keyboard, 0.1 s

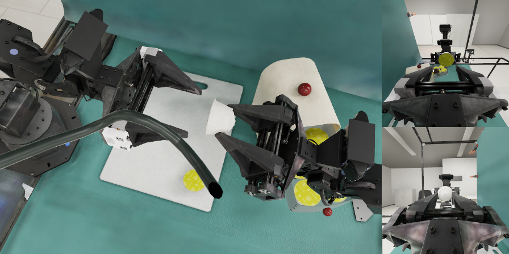R 53 384 201, -83 -50 24, 28 0 96, 41. L -5 387 224, 96 3 -28, -28 0 -96, 66. Camera 737, 0 89 45, 100 0 0

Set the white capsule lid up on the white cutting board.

R> x10 L> d2 r2 s2
